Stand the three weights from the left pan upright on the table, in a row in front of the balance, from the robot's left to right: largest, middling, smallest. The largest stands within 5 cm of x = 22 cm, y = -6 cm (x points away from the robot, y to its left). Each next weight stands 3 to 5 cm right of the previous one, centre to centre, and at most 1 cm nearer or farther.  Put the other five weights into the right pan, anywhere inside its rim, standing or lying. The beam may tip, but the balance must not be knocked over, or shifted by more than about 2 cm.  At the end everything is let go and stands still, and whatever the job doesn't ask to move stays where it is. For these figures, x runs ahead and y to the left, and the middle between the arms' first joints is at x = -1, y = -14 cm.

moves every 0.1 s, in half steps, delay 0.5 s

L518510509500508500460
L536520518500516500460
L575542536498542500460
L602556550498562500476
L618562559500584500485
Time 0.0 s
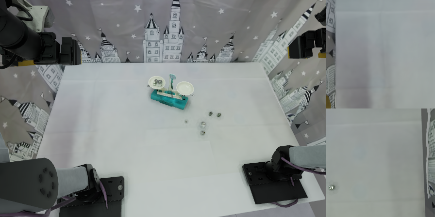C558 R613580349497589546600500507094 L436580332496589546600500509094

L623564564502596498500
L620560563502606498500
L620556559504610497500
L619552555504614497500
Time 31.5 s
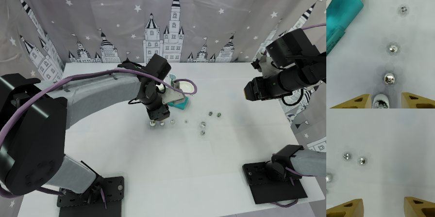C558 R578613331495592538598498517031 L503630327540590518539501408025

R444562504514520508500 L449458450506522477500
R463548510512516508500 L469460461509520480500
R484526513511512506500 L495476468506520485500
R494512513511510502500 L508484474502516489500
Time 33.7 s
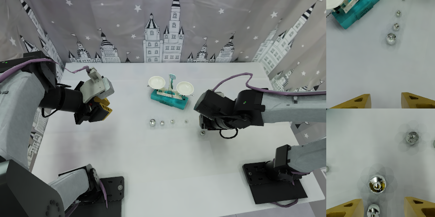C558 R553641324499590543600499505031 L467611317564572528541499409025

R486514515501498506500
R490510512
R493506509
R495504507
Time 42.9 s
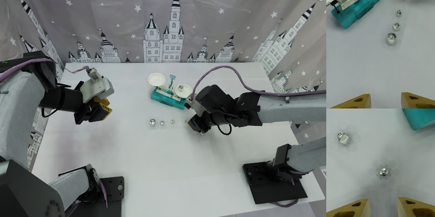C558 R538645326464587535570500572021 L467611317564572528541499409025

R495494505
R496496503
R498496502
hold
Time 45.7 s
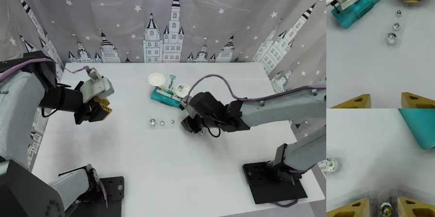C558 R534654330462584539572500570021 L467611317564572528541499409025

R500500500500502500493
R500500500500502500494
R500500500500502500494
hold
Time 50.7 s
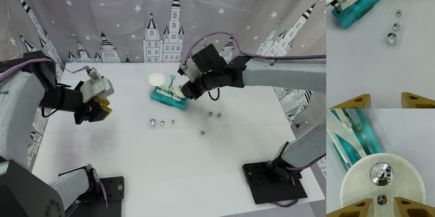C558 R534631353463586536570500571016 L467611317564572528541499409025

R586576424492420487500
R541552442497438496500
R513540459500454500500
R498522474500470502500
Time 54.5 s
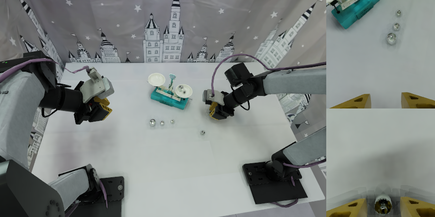C558 R561653339458590505516502599026 L467611317564572528541499409025

R502500500500500498474
R502500500500500498474
R502500500500500500489
R502500500500500500488
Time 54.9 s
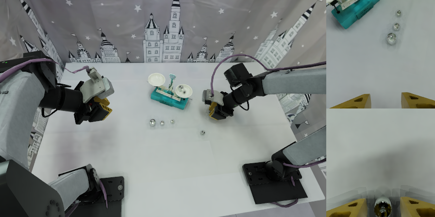C558 R561653340458590505517502599026 L467611317564572528541499409025

R502500500500500500488
hold
hold
R500484502
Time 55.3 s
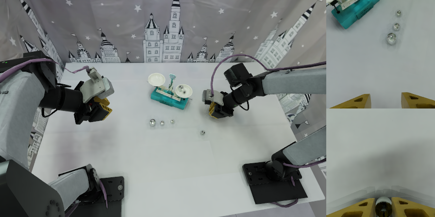C558 R561653340458591506517502599012 L467611317564572528541499409025

R499468504
R485424509500510500490
R470380515502522502490
R434348528507544503490
R409342528504562501490
R393368526498576500490
R390390531494586499490
R405448539491582497490
R420496542491574497490
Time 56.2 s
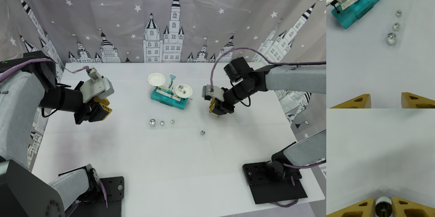C558 R557640342459591509523500597012 L467611317564572528541499409025

R456540538495558497490
R475556535500546498490
R483538533505530503490
R483526531509520505490
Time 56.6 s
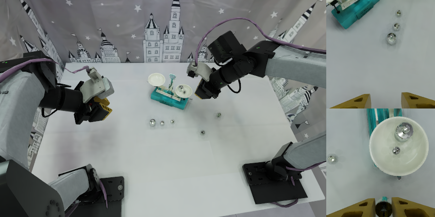C558 R535621345462590522550500586012 L467611317564572528541499409025

R484514525509510507490
R485508521509506507490
R489502516507504505490
R488498514507504505490
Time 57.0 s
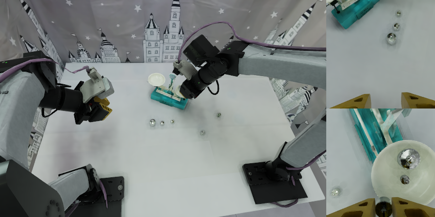C558 R530630348472593525569501573012 L467611317564572528541499409025

R490496514507502503490
R492494512507502503490
R492494512507502503490
R492494512507502503490
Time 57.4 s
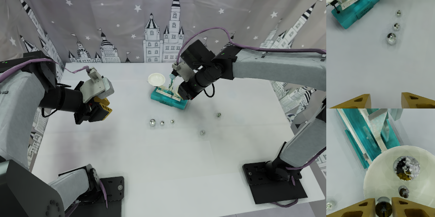C558 R529633349472592527571501570012 L467611317564572528541499409025

R493496509505502503490
R495498507
R497498505
hold
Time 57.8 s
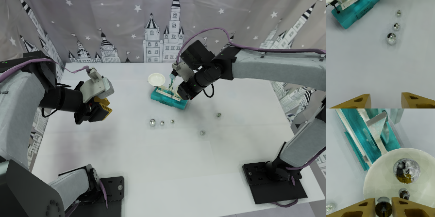C558 R529633350472592527572501570012 L467611317564572528541499409025

hold
hold
hold
R500498500500500500514
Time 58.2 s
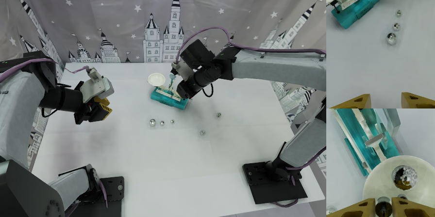C558 R528633351471591530572501569012 L467611317564572528541499409025

R500498500500500500509
R500498500500500500507
hold
hold
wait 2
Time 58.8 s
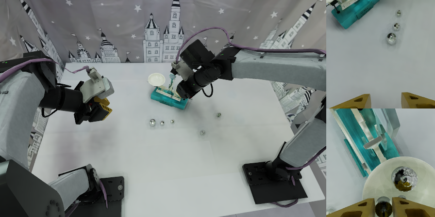C558 R528633351471591529572501569023 L467611317564572528541499409025

R500482498
R502466498
R516452477
R533440456
R566464410502498500505
R593492377502498500505
R607532356
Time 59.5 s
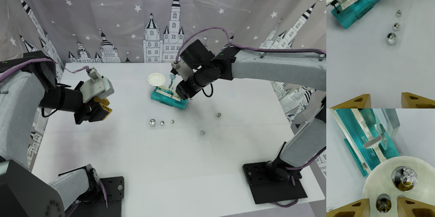C558 R528632351471591529572501569021 L467611317564572528541499409025

R598550363
R573554392
R555554418503504506500
R527546457505504507500
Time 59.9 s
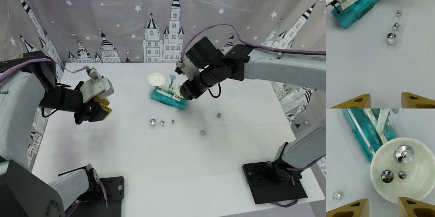C558 R535627340471591529571500570025 L467611317564572528541499409025

R511540482505504507500
R498520500505504507500
R493506507505504507500
R495498507505502505500
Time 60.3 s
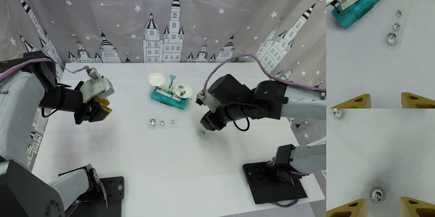C558 R551637318473592527569499572025 L467611317564572528541499409025

hold
R502504500
R504504499
R504504499
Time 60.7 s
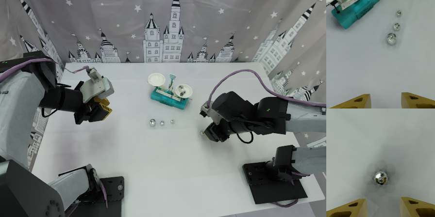C558 R552642315472592528570500571025 L467611317564572528541499409025

R504502499
hold
hold
hold
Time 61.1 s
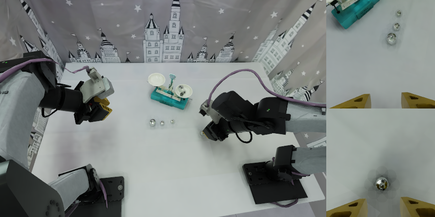C558 R552642316471591529571500571025 L467611317564572528541499409025

hold
hold
hold
hold
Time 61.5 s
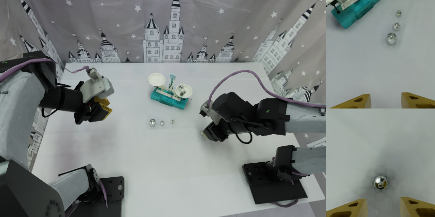C558 R552643316472591529571499571025 L467611317564572528541499409025

R496516501
R492534503
R491548506
R487556508
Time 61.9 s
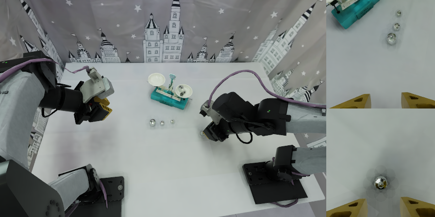C558 R552642316471591530571499571025 L467611317564572528541499409025

R485542509
R482530511
R484518511501500506500
R486514511
R493512505
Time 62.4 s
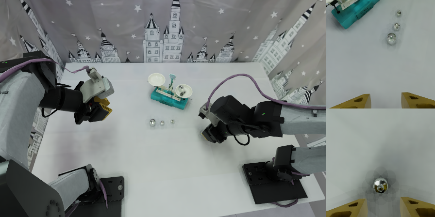C558 R552649316472592529571499571025 L467611317564572528541499409025

R494510503
R498508500
R500508500
R502508500
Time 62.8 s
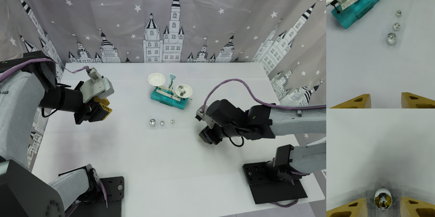C558 R550652317471591530571500571025 L467611317564572528541499409025

R502510500
R502508498
R500504498
hold
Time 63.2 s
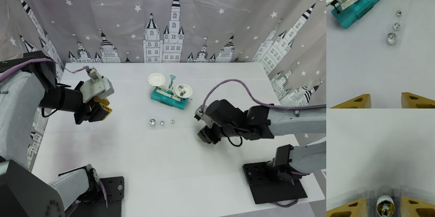C558 R549652317470590531571500571025 L467611317564572528541499409025

hold
hold
hold
R500500500500500500474
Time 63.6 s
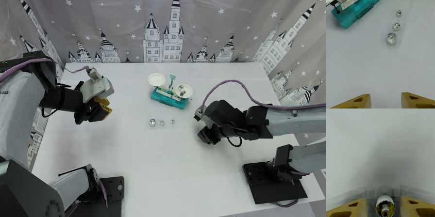C558 R550653317471591530571500571025 L467611317564572528541499409025

R500500500500500500474
R500500502500500500487
R500500502500500500487
R500500500502500500487
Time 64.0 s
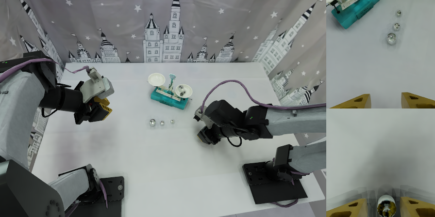C558 R550653317470591529571500571025 L467611317564572528541499409025

hold
hold
R500484500
R500470502
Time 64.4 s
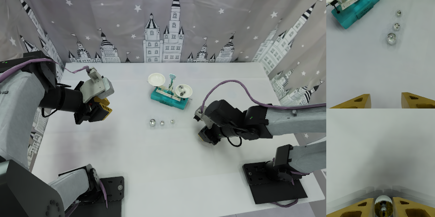C558 R550653317470591529571501571014 L467611317564572528541499409025

R494436525
R486402549
R472378584
R472374598
R472388600495496497490
R474402596492494491490
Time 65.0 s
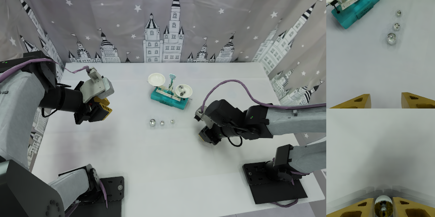C558 R550652317472592528571500571014 L467611317564572528541499409025

R470424588490492491490
R467436583490492491490
R471488566491494493490
R472532551491494493490
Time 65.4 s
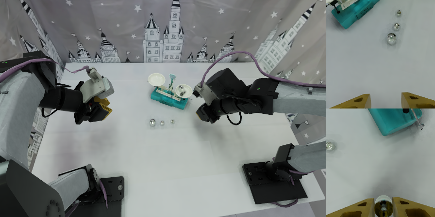C558 R543630336468588535574500568014 L467611317564572528541499409025

R482564525491494495490
R483566517496496499490
R480540516
R484528513503498506490
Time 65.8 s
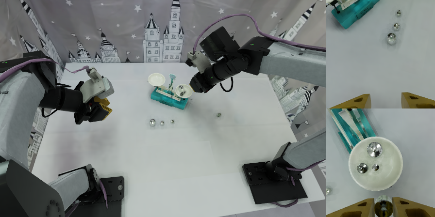C558 R536619354470589534573499568014 L467611317564572528541499409025

R486520511
R489518506
R494512503
R496508501
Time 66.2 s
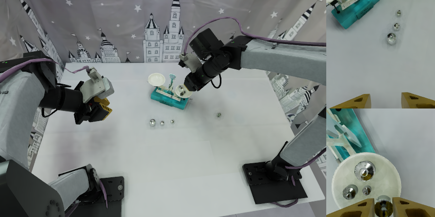C558 R535630356473592529572499569014 L467611317564572528541499409025

R496506501
R498506498
R498506498
R498506498
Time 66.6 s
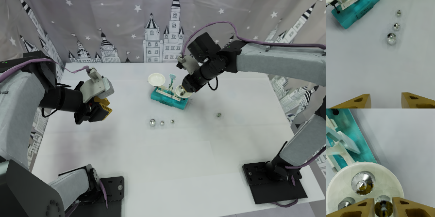C558 R533632358472591531572499569014 L467611317564572528541499409025

R500504498
hold
hold
hold
